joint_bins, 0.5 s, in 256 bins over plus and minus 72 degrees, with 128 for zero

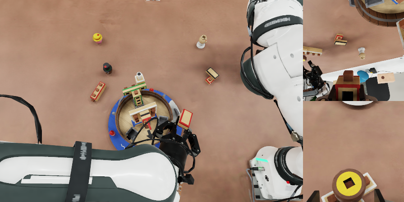R joints 55 62 -68 -105 39 80 143, 415 -547 93, -71 -2 -71, -3 100 1, 76. L joints -87 5 -10 -122 72 121 68, 113 -91 313, 78 -33 -54, 45 89 9, 32. Camera 0 1 849, 32 1 -95, 1 -100 0

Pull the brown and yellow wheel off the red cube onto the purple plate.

127 113 127 114 131 146 87 212 128 128 128 128 128 128 128 1
